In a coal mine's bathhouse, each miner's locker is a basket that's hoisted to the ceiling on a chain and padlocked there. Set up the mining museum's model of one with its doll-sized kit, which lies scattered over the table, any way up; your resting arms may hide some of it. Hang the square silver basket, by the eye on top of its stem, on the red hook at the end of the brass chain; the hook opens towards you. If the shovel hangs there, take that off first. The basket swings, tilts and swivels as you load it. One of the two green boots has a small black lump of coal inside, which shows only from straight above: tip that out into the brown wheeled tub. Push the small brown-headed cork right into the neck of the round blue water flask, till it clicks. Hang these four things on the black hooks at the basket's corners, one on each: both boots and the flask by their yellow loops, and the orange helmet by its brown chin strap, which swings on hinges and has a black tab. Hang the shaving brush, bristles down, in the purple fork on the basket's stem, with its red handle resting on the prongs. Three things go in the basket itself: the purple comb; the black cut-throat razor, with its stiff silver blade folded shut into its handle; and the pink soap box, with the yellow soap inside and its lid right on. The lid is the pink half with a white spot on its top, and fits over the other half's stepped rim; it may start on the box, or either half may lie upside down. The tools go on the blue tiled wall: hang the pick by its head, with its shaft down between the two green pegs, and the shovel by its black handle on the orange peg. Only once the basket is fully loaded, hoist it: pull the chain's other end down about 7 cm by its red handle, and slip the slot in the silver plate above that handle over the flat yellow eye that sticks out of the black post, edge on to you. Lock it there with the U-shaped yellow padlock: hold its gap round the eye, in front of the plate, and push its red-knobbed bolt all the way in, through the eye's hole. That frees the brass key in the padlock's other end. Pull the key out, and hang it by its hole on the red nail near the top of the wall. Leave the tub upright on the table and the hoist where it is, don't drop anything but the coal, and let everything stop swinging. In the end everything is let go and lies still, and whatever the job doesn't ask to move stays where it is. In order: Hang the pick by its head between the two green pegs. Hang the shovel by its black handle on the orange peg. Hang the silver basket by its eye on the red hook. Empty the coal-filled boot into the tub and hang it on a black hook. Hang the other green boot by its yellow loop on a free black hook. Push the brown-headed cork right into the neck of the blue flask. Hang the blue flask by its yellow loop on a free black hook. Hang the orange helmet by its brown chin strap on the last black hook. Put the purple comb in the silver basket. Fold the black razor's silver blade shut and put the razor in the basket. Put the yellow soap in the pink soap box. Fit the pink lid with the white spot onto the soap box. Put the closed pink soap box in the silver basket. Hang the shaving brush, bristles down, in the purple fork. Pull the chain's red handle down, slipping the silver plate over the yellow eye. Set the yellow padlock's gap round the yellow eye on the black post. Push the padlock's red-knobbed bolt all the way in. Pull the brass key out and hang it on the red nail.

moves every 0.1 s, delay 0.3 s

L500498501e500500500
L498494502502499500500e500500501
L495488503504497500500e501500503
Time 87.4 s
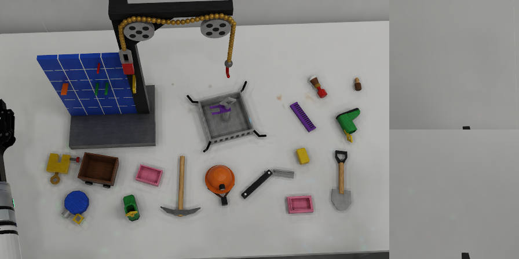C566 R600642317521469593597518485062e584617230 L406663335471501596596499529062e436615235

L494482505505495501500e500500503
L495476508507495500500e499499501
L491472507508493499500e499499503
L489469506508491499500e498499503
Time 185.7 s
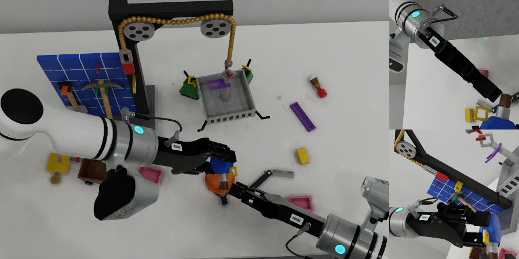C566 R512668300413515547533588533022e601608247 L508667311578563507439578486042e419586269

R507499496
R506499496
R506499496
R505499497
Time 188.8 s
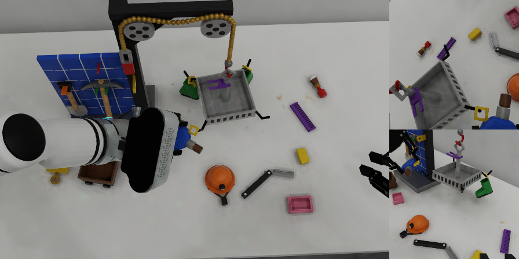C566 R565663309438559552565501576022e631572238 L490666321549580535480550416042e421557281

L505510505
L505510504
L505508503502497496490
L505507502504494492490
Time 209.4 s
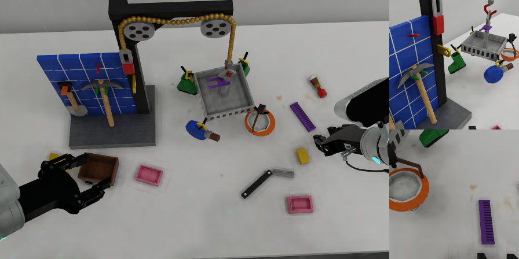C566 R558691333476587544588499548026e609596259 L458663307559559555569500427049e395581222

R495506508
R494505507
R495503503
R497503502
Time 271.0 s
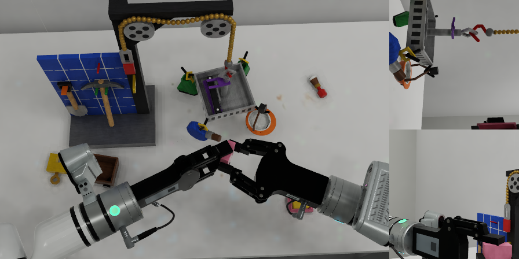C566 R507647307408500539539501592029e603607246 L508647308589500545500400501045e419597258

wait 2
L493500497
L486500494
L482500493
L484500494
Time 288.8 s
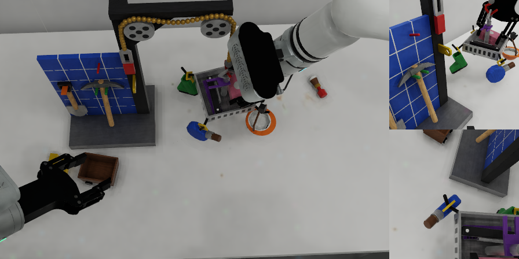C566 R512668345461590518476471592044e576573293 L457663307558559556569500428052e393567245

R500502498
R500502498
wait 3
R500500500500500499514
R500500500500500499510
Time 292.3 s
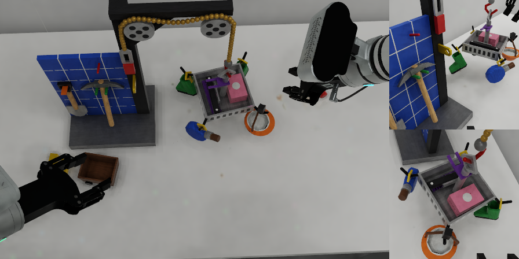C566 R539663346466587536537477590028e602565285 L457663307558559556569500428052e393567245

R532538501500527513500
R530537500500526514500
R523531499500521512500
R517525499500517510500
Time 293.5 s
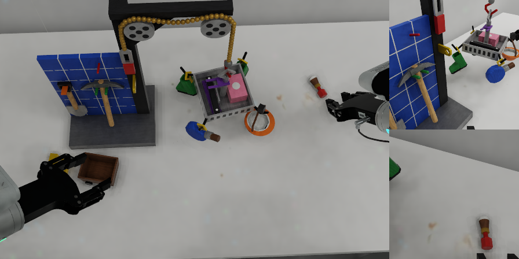C566 R565688350474577557591500542028e609592266 L457663307558559556569500428052e393567245

hold
R496503509501501500500
R492505518
R486506522
R486504522501501502500
R490501517
R491503512
R493505511
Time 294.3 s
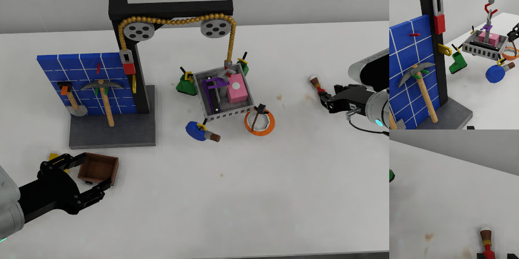C566 R563690356475577558591499541028e603591272 L457663307558559556569500428052e393567245

R492504511
R493502508
R494502506
R495503506
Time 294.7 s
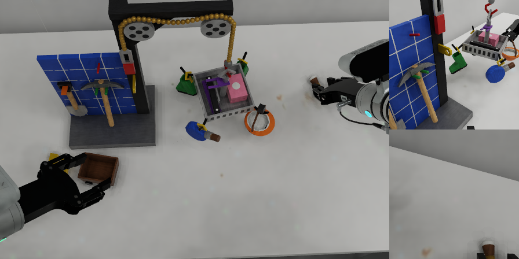C566 R560692360475577559592499539028e596589279 L457663307558559556569500428052e393567245

R492503507501497499500
R492505505
R494504501
R495502500
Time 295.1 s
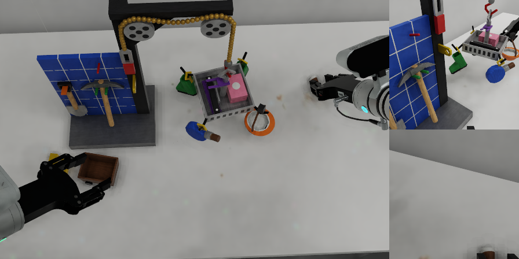C566 R560693363475576559592500538028e588586284 L457663307558559556569500428052e393567245

R497501499
R498501500500500500478
R499502500499500501478
R499502500499500500488
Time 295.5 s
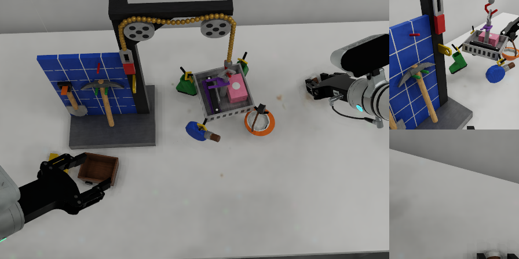C566 R558694364475576559592500540028e584587285 L457663307558559556569500428052e393567245

R498501499
R498501498
R500502498
hold
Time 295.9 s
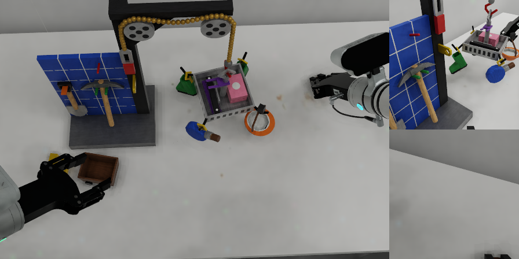C566 R558694364474576559592500540011e583588285 L457663307558559556569500428052e393567245

hold
hold
hold
hold
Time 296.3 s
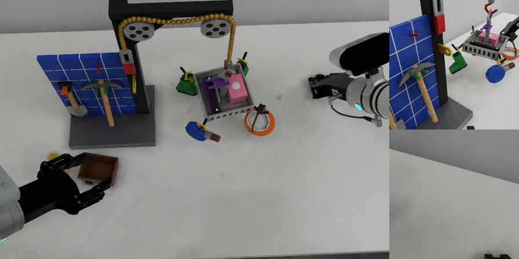C566 R558694364474576559592500540011e583587285 L457663307558559556569500428052e393567245

R499489499 L507496499509501501479
R499477499 L515492497517501501479
R498468500499503504490 L519493491518499500486
R499468498499505505490 L519493491519499500500
R487469489497505507490e540510470 L520491492520498500500
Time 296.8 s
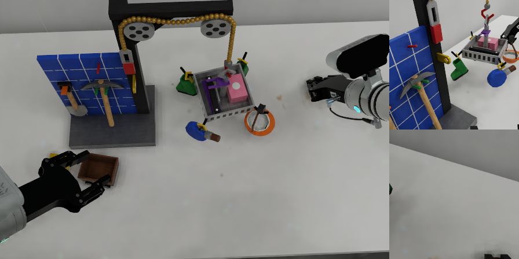C566 R556693363474577558591499542011e586586285 L459662308558554561567510427040e393570242

R480470483497505507490e532510473 L519492494520498502500
R475469478496504508490 L520491494520497502500
R469465477494503509490 L520491494521496502500
R465463479494504511490 L520491494520496502500
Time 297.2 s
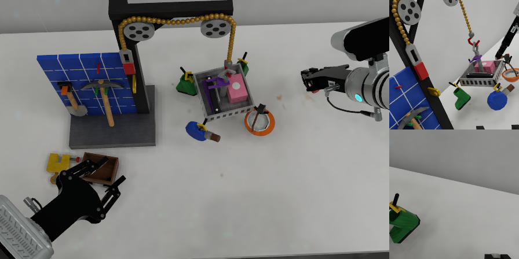C566 R549680359469577556592511537011e601583279 L466658305556536574566534433032e396584228

R465465478493504511490 L520490495520495503500e530532488
R462471476491505513490 L520489496520494504500
R457474476489506515490 L521490495520494504500
R452480474487506517490 L521490495520494504500
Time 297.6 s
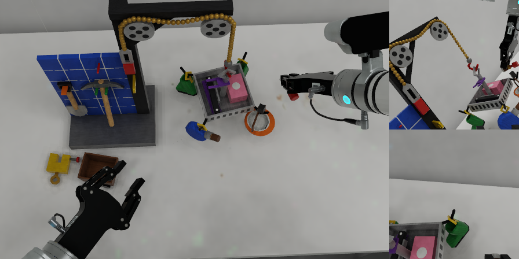C566 R536667348460577550591527530011e607582276 L474654303551516585566556450032e406597220

R448484473486506518490 L520490495519493504500
R448486473484506518490 L513493498511495502500
R447486473483505518490 L507497499503498499500
R448486474483505516490
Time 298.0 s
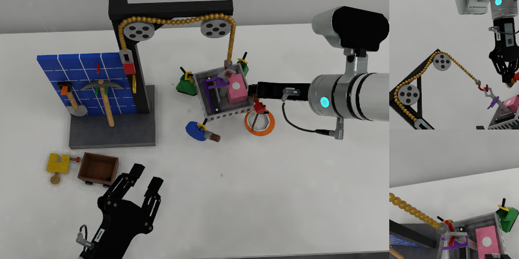C566 R519658337448575541585551515011e606583276 L481650302543495590563573474032e420608217

R449486474483506515490
R457487478486504513490
R465490482488503510490
R482494493493502505490
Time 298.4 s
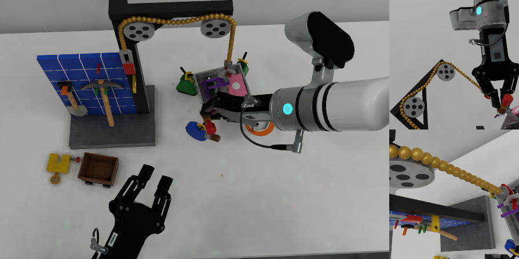C566 R499653326435570528572569492011e600587277 L483649301541490591563575480032e427612217

R492497498
R499499502
R499498502
R499498502
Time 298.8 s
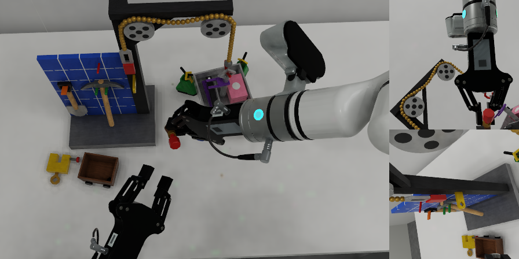C566 R488650319428567521563575480011e595591278 L483649301541490591563575480032e427612217

R500498502
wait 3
L506496509501501501500
L511493515503501502500
L511493513
L510496510
L508497510501501500500
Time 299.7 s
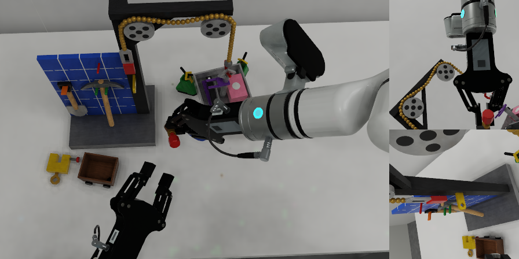C566 R488650319428567521563575480011e595590278 L484648303541489591562576481032e427612218

L508495510
L506497509
L504498505
L504498505
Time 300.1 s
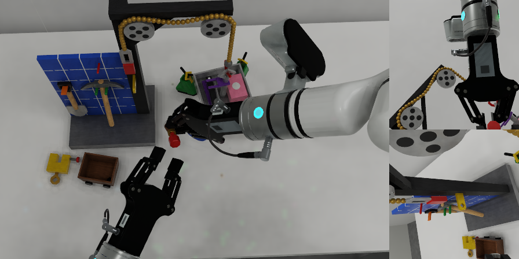C566 R488650319428567521563575480011e595590278 L488646308542487590562577482032e428613221

L504498506501500501500
L505498507
L505499507
L503499505
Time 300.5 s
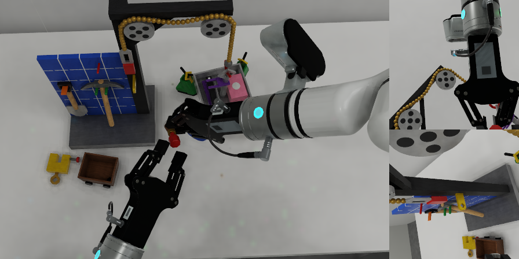C566 R488650319428567521563575480011e595590278 L489646311542487590561577483032e429613222

L501500502e499499507
L501500501e499499506
hold
hold
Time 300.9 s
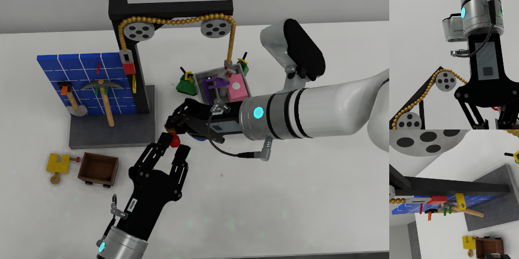C566 R488650319428567521563575480011e595590278 L490645312542487590561577483032e429613224

hold
hold
hold
L502499501500501500474
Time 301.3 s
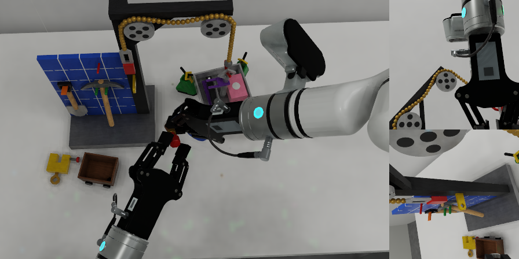C566 R488650319428567521563575480011e595590278 L490645313542487590561577483032e429613225

L502499502500501499474
L501498501500500499485
L501499500500500500493
L501499500500500500493
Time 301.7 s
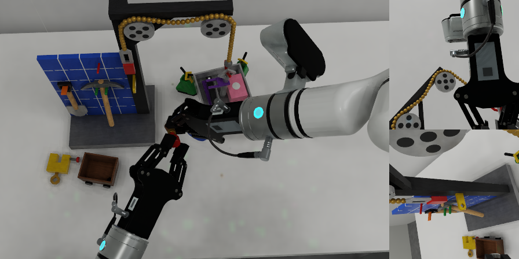C566 R488650320428566521563575480011e595590278 L490645313543487590561577482018e429613225

L501499500501500499493
hold
hold
hold
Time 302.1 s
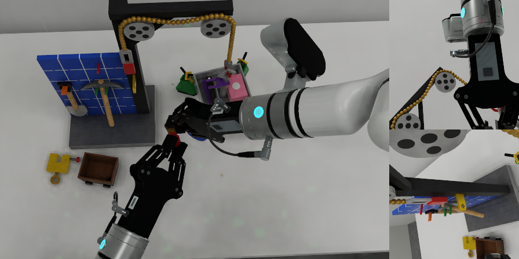C566 R488650320428566521563575480011e595590278 L490645313543487590561577482014e429613225

R499500499500500500514
R499500500500500500511
R500500500500500500509
hold
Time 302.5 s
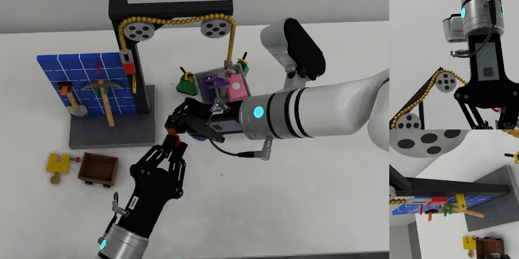C566 R488650320428566521563575480011e595590278 L490645313542486590561577483014e429613226

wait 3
R505495498
R511490496
R517487497
R519486497
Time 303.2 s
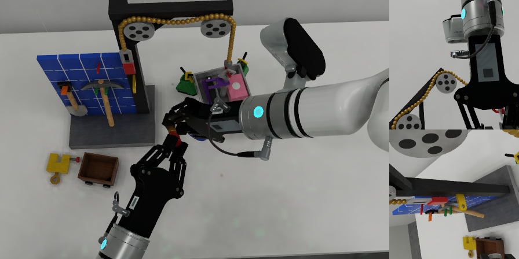C566 R488649319428566521563575480021e596590278 L491645313542486589561577483014e430614226

R518486498
R517487498
R511493499
R506498501
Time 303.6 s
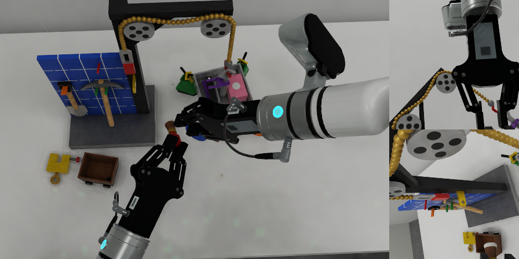C566 R493644317428566520563575480021e601587277 L491645313542486589561577483014e430614226

R502500501
R502500501
hold
R501500502
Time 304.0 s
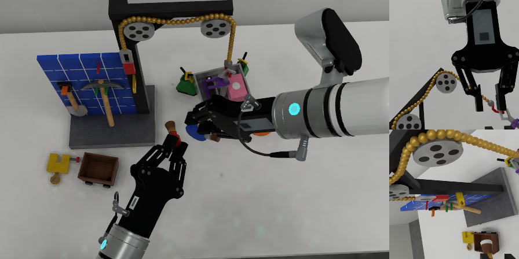C566 R496642317428566520563575480021e605585276 L491645313542486589561577483014e429613226

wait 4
R512504497507496498500 L502502508492503500490
R525509494513493496500 L505505515484506500490
R542517491519491493500 L503505519481506500490
R550519489524488492500 L503506518480506501490
R556521488525488490500 L504505517480506501490
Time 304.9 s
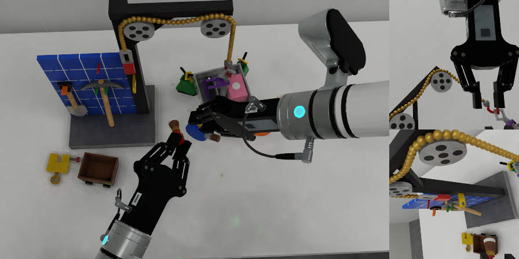C566 R499642316428566522565575488021e607585273 L492646315545492589562575475014e426612226

R558521489524489489500 L504505517480506501490
R559519491524488488500 L505506517479505501490
R560518494524489488500 L505506516480503500490
R539509502514495493500 L507502506486502498490e492489521
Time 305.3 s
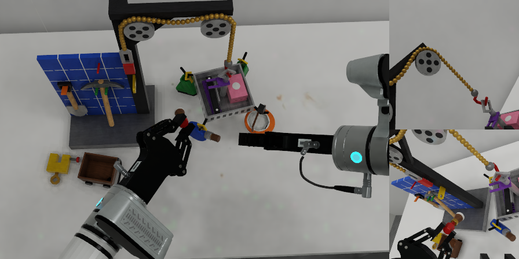C566 R518649312430564532571565527021e620580261 L494648323552517584559564451014e415605229

R536506503515493492500 L508502508484502498490e485470553
R544509500522489489500 L506502516482503500490
R558518494523489485500 L504501522481502502490
R555516494522489486500 L504499523481502503490
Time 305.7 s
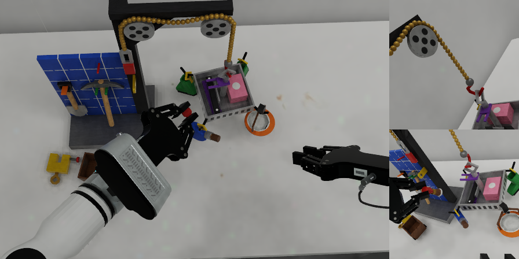C566 R537656311433562541573544552021e626566258 L496651328555536575556550434014e411600237

R545514494517491488500 L505499524481501503490
R536512494513493490500 L505498525482501504490
R518505496507496496500e503506487 L507497523483501504490
R505503496e501505491 L508496523483500503490
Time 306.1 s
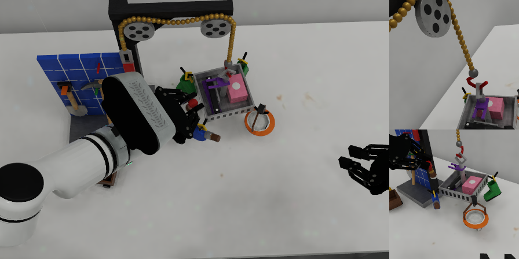C566 R560662310438559551567507574021e629565253 L497655335556560558555525420014e412577267

R497500499 L508494516490501502490
R499501498 L508492508
L504499498
hold
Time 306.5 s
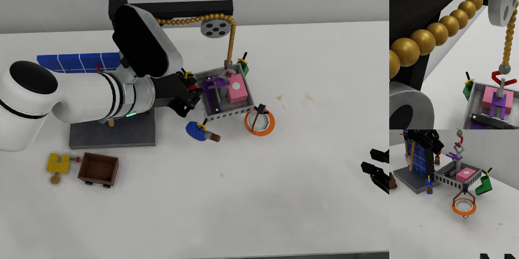C566 R565663310438558552564500576021e630566249 L498656341553573543555509417014e423559282

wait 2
L504499499501499500490
L508499500
L512499499502500500490
L512498500
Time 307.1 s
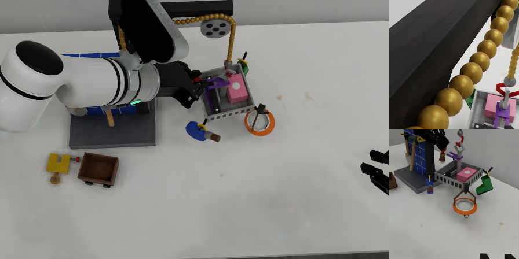C566 R565663310438558552564500576021e630567249 L499655343553573542554509416014e427556283

L508499499
L506500500
L506501502
L506500502
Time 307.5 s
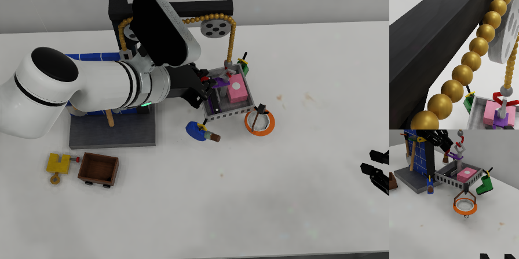C566 R565663310438558552564500577021e630567249 L503655343553573544554511417014e429557284

L507500502
L507501502
L507501502
L504501501
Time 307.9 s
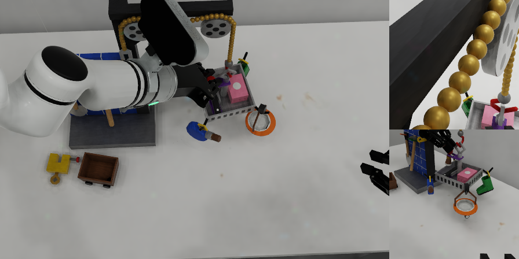C566 R565663310438558552564500577021e630567249 L505655343553573544554511417014e431557285

hold
hold
hold
L499500500500500501514
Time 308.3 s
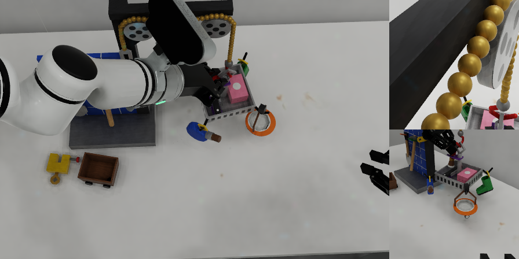C566 R565663310438558552564500577021e630567249 L507655344553573544554511417014e432557285

L499500500500500501508
L501499500501500500505
hold
hold
hold
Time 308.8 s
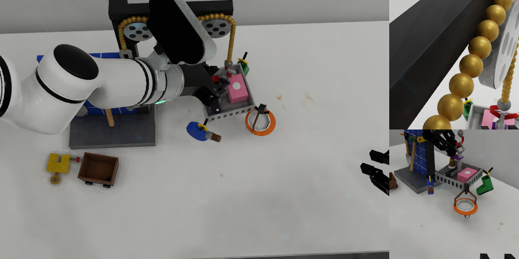C566 R565663310438558552564500577021e630567249 L507655344552573544554511417022e433557286

L495494496
L491487493
L487483493
L486482494
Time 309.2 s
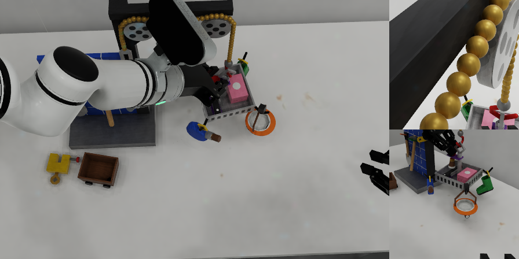C566 R565663310438558552564500577021e630567249 L507655343553573544554511417022e432557285

L491489497
L496495501
hold
hold
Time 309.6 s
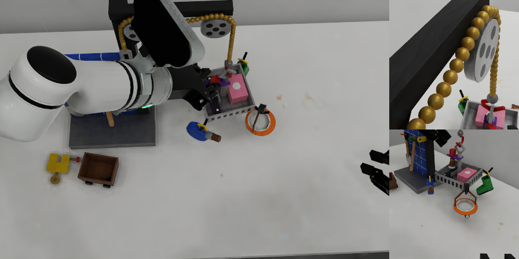C566 R565663310438558552564500577021e630567249 L503650340553573544554511417022e427552284

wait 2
L491497499499491500506
L481496496498482500506
L475494495498478499505
L473494495499476499500
L471495494500475498500
